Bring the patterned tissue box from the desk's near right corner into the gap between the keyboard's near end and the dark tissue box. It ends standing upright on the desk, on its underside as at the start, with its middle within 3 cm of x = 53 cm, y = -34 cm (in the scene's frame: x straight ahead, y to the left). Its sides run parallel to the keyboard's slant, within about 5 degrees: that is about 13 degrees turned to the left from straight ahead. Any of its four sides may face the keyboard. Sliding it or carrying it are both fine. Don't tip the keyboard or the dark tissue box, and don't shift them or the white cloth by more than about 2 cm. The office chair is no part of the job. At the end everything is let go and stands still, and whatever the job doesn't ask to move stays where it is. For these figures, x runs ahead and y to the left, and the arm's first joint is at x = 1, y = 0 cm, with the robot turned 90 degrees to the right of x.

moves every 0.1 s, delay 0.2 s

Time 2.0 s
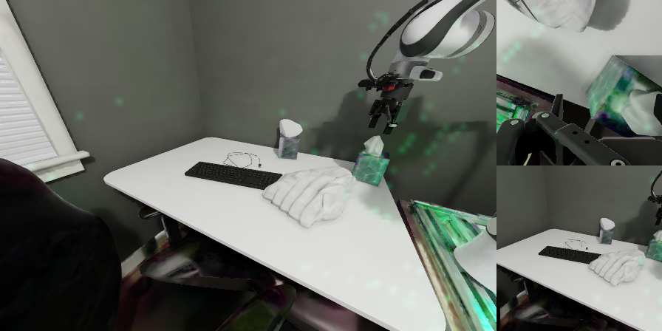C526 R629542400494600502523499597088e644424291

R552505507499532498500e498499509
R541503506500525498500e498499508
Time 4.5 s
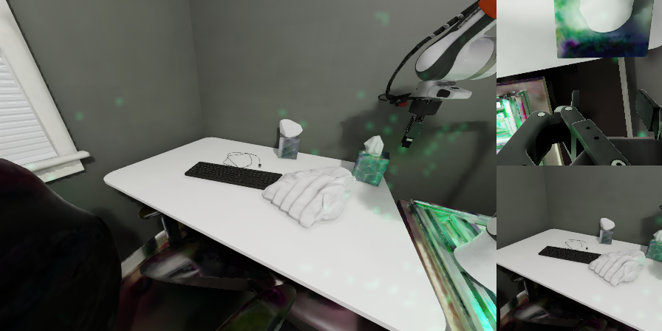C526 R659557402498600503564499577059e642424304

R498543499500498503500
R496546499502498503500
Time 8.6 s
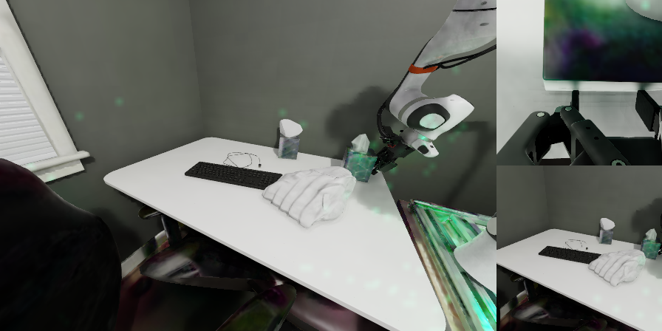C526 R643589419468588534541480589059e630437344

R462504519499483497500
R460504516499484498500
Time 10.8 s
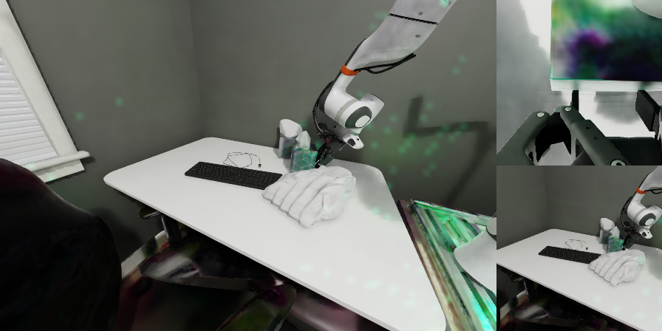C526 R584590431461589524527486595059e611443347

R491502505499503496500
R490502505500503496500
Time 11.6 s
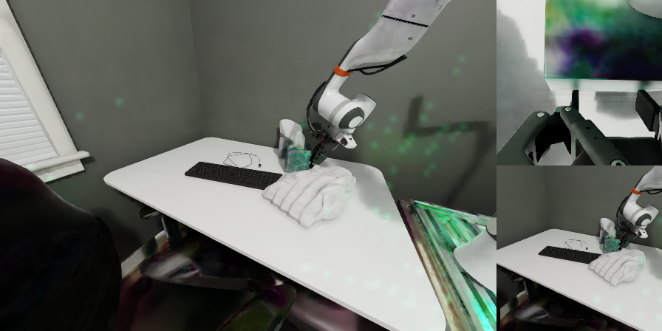C526 R579590433462589525529486595059e608444348

R500502501500502496500
R499502501499501497500
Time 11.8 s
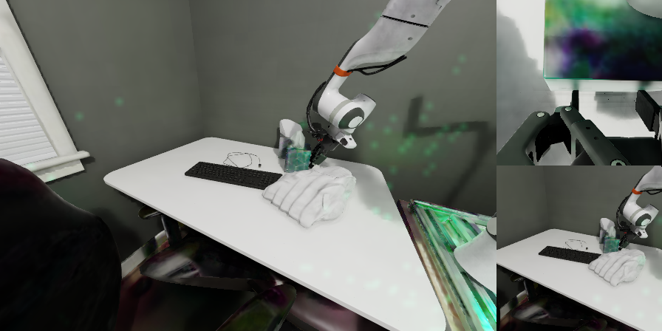C526 R579590433462589525530486595059e608444348

hold
hold
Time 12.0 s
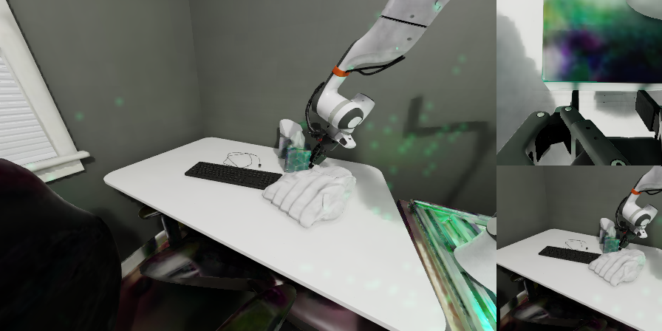C526 R578590433464590525530486594059e608444348

R502500501
R503500501
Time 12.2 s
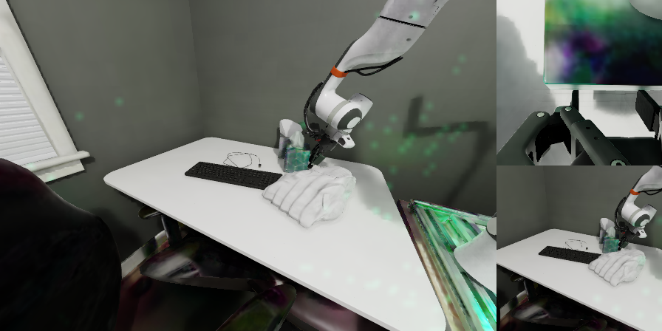C526 R578590433465590525530486594059e607445348

R502499500
hold
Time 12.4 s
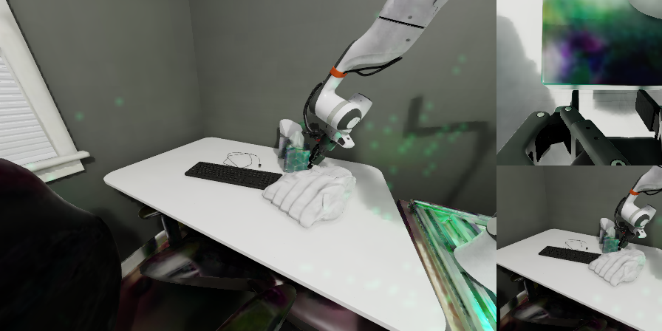C526 R578590433465590525530486594059e607445348

hold
hold
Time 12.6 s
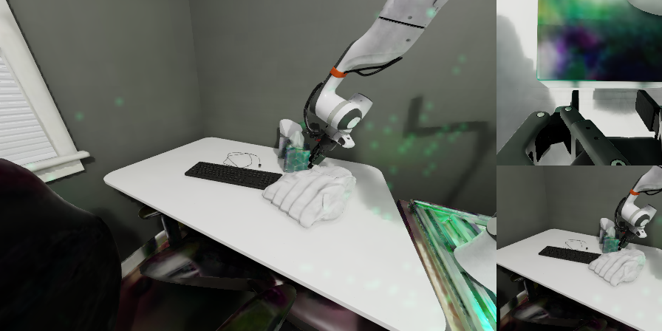C526 R579590434465590525530486594059e607445348

hold
R512489495500500500507
R525479491500500500507
R531464488500500501523
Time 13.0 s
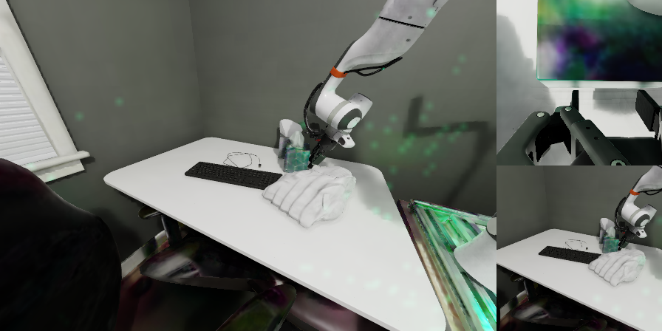C526 R579590434466591525530486594061e607445348

R530450483500500502518
R522440481499499503519
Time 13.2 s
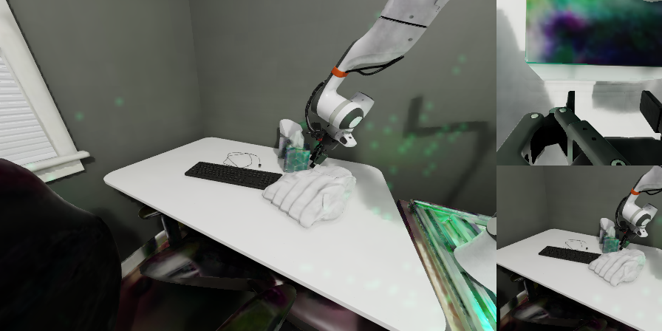C526 R584588434467591526530484594068e608443346

R516435479499499503510
R509451479499499503500
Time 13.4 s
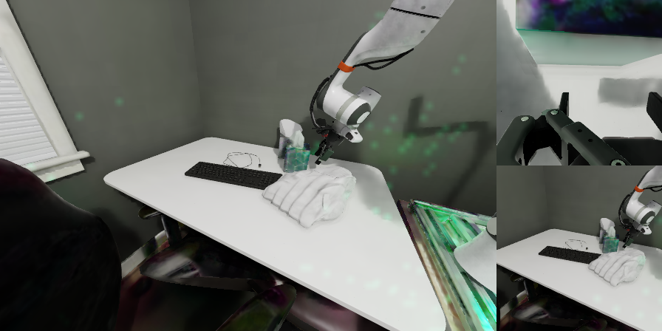C526 R588581435468591526530484594085e612439342

R503469480499500503500
R500486481498499503500
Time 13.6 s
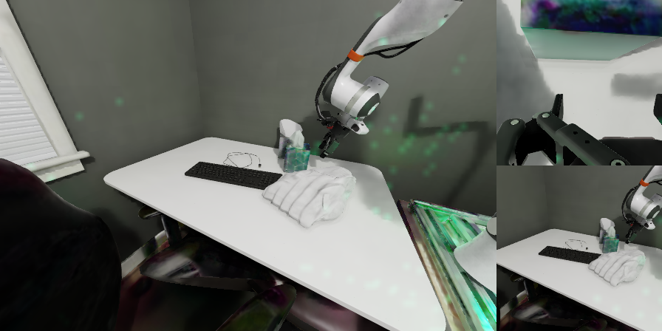C526 R591572434467591526530484594088e615435337

R499496484498499502500
R500499487
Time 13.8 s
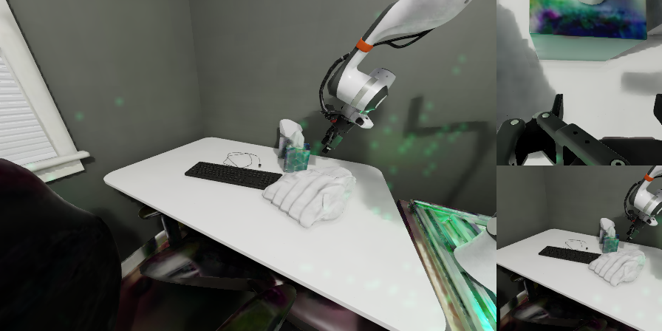C526 R591569433466590527531484594088e617433334

R500498489
R499496492
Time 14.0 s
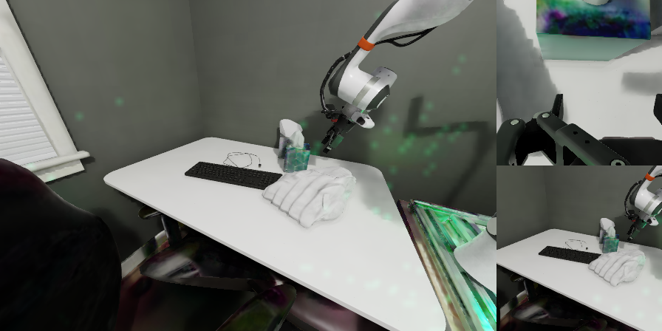C526 R591570431466591526530485594088e617432333

R499495495
R500495498
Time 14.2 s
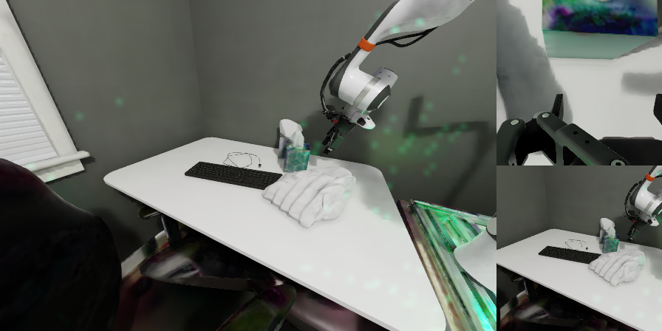C526 R591570430466591525530486594088e617432333

R500497499
hold
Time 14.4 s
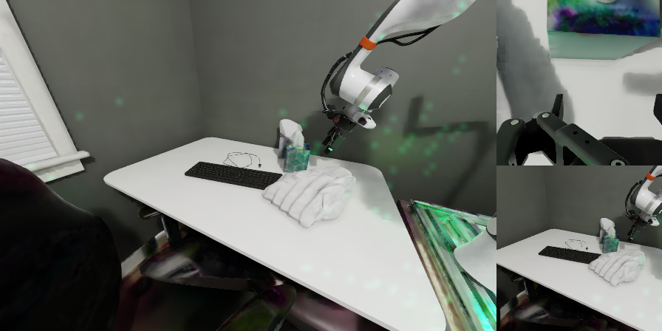C526 R590569429465590525530486594088e618431332

hold
R500502501
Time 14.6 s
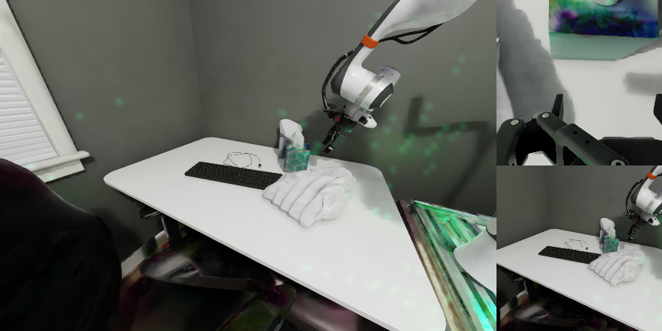C526 R590568429465590525530486594088e618431331

R500502501
R500501501
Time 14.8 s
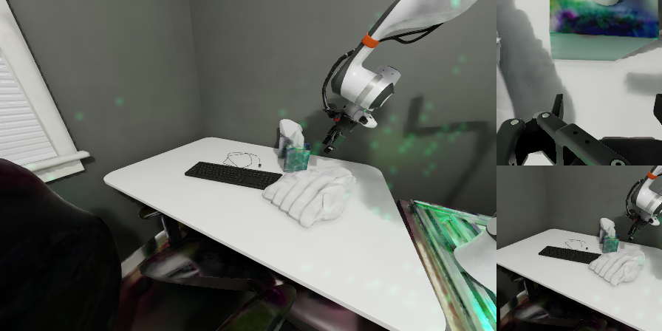C526 R590569429465590525530486594088e618431331

R500501501
R500501501
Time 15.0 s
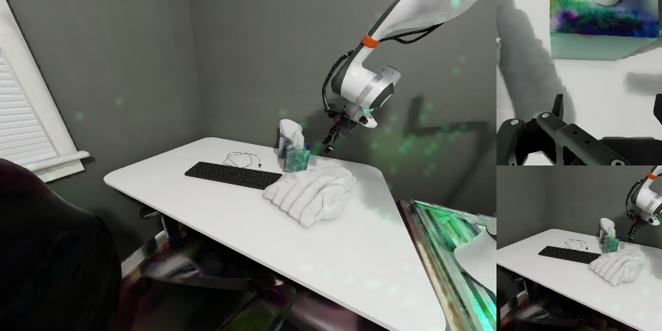C526 R590569429465590525530486594088e618431331

R500501501
R500501501
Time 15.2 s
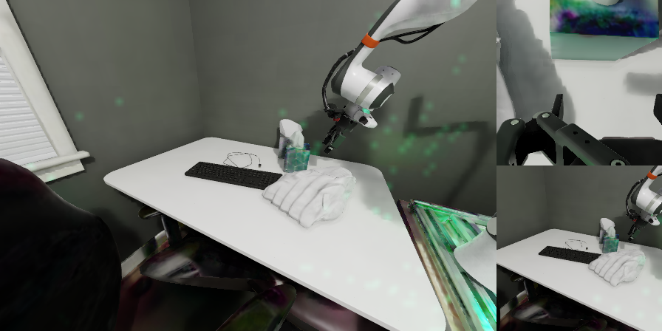C526 R590569429465590525530486594088e618431331

R500501501
R500501501
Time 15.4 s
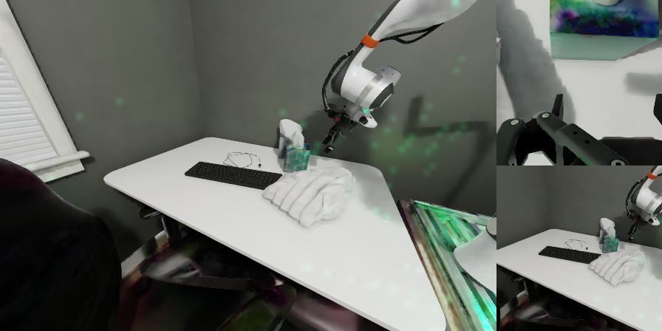C526 R590569429465590525530486594088e618431331

R500501501
R500501501
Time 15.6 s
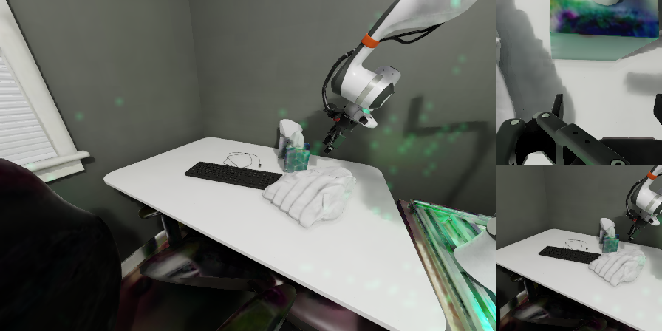C526 R590569429465590525530486594088e618431331

R500501501
R500501501
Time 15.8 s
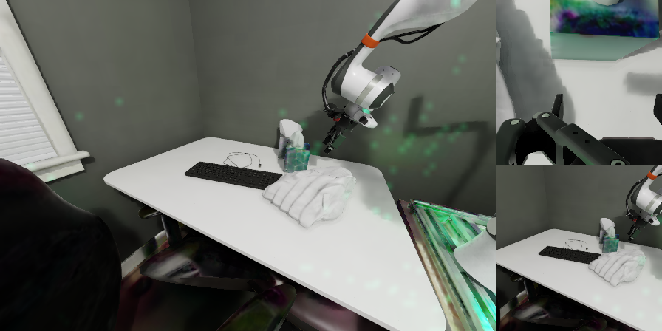C526 R590569429465590525530486594088e618431331

R500501501
R500501502
R500501502
hold
hold
R500500502
R500500502
done
